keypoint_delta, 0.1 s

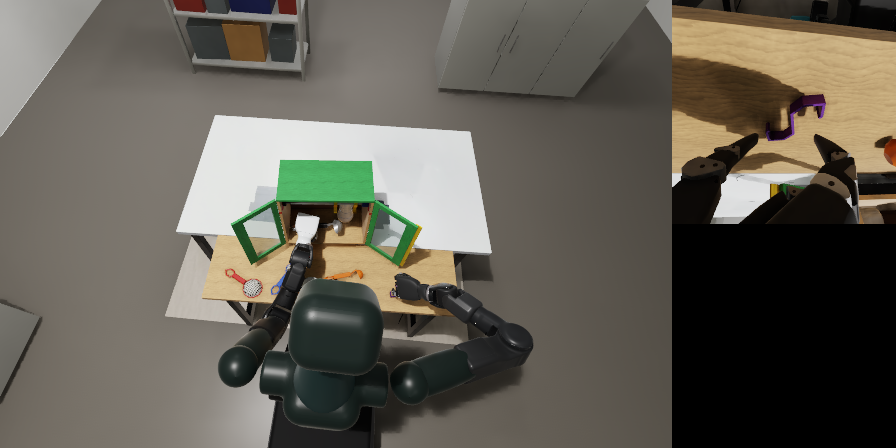R 278 1244 417, -6 87 50, -100 -4 -5, 50, tips 22 61 204, 18 129 202, 3 69 135, -20 76 137, -43 84 138. L -47 1182 656, 27 82 51, 8 -55 83, 18, tips 7 92 184, 9 132 180, 20 97 133, 42 104 129, 65 111 125. Camera 1277, 2 87 49, 100 -2 0

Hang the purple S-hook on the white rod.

R502501506495496505504501498t500500500 L500500500498510485501490515t500500500l500500500
